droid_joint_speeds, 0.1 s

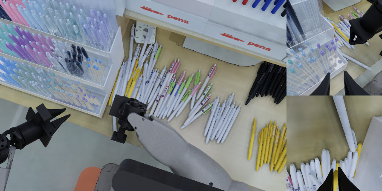R joints -20 -12 65 107 78 21 86, 358 183 55, 26 23 -94, -5 97 23, 7. L joints -58 17 35 -139 16 20 47, 255 328 181, 71 -49 -50, -57 -82 -1, 20. Camera 154 53 1193, 22 7 -97, 32 -95 0

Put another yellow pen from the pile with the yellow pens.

[0.03, -0.10, -0.02, 0.08, -0.01, 0.01, 0.01, 0.99, 0.00, 0.00, 0.00, 0.00, 0.00, 0.00, 0.00, 0.77]
